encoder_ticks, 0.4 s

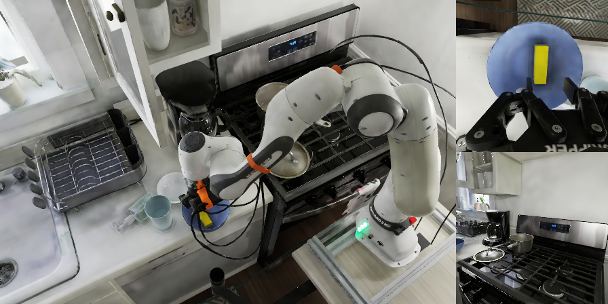R joints 38 26 19 -112 -13 136 64, 346 512 114, 0 0 -100, -1 100 0, 50. Camera -188 714 1180, 51 -30 -81, -50 -86 0
2482,2347,2260,776,1901,3594,2780,50

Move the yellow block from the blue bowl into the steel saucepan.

2496,2395,2242,769,1878,3648,2796,50
